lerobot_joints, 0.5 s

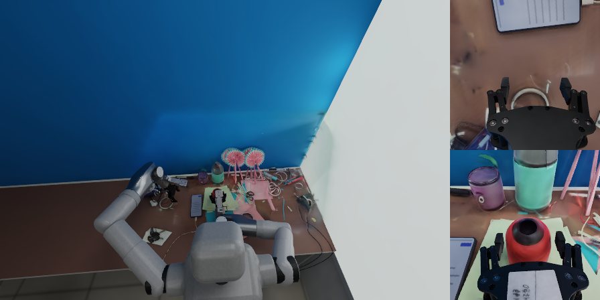R joints 44 21 -84 -105 65 3 -78, 484 7 94, 94 6 -34, 6 -100 0, 69. L joints -110 45 128 -71 -41 5 -71, 481 270 122, -4 -30 -95, -99 11 0, 69. Camera -114 -8 1189, 67 -4 -74, -7 -100 -1
{"right_j1.pos": 44.0, "right_j2.pos": 21.3, "right_j3.pos": -84.3, "right_j4.pos": -104.6, "right_j5.pos": 65.2, "right_j6.pos": 3.4, "right_j7.pos": -78.1, "right_grip.pos": 99, "left_j1.pos": -109.6, "left_j2.pos": 45.2, "left_j3.pos": 127.8, "left_j4.pos": -71.2, "left_j5.pos": -41.4, "left_j6.pos": 4.8, "left_j7.pos": -71.2, "left_grip.pos": 99}

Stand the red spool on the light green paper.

{"right_j1.pos": 23.3, "right_j2.pos": 19.1, "right_j3.pos": -67.0, "right_j4.pos": -119.5, "right_j5.pos": 51.1, "right_j6.pos": 24.2, "right_j7.pos": -79.6, "right_grip.pos": 100, "left_j1.pos": -109.6, "left_j2.pos": 45.2, "left_j3.pos": 127.8, "left_j4.pos": -71.2, "left_j5.pos": -41.4, "left_j6.pos": 4.8, "left_j7.pos": -71.2, "left_grip.pos": 100}
